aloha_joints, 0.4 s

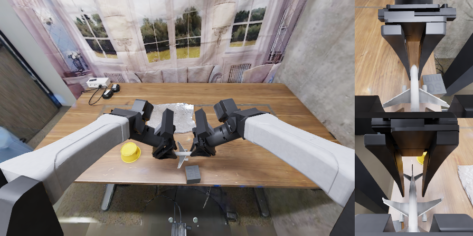R joints 16 112 88 -46 -52 -64, 371 -27 108, -2 81 -58, 100 1 -2, 13. L joints -14 110 86 -47 52 66, 371 46 110, 0 -82 -58, -100 -1 1, 35. Camera 112 24 572, 69 2 -72, 1 -100 -1
[-0.243, 1.916, 1.503, -0.825, 0.915, 1.153, 0.47, 0.286, 1.950, 1.531, -0.804, -0.901, -1.111, 0.17]

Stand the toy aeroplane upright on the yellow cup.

[-0.243, 1.916, 1.484, -0.803, 0.900, 1.139, 0.49, 0.286, 1.950, 1.531, -0.804, -0.901, -1.111, 0.00]
